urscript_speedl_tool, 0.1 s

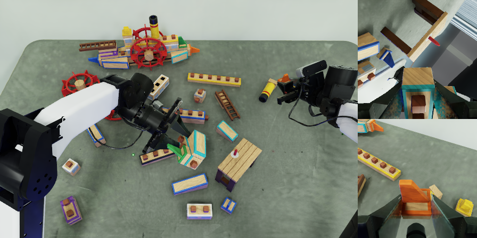R 321 590 545, -33 48 81, 91 -5 41, 31. L 22 576 327, 84 40 -36, 53 -74 42, 31. Camera 715, 0 82 57, 100 0 0

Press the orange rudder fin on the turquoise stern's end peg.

speedl(in_tool([0.131, -0.227, 0.001, 0.43, -0.14, -1.04]), a=5) # right
rq_move(255) # right
speedl(in_tool([0.000, 0.000, 0.000, 0.00, 0.00, 0.00]), a=5) # left
rq_move(255) # left
